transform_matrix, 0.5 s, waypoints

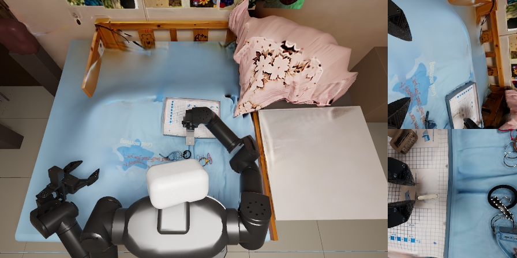R 552 -28 117, 29 5 -96, 1 100 5, 25. L 272 436 279, 76 -34 -56, -39 -92 2, 92. Camera -1 -46 1320, 40 -1 -91, 0 -100 1
right matrix: -0.957 0.015 0.291 0.552 0.029 0.999 0.045 -0.028 -0.290 0.052 -0.956 0.117; gripper: 0.025
left matrix: 0.517 -0.393 0.761 0.272 -0.204 -0.919 -0.336 0.436 0.832 0.018 -0.555 0.279; gripper: 0.092

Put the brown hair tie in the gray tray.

right matrix: -0.843 0.536 0.042 0.373 0.536 0.844 0.007 -0.122 -0.031 0.028 -0.999 0.112
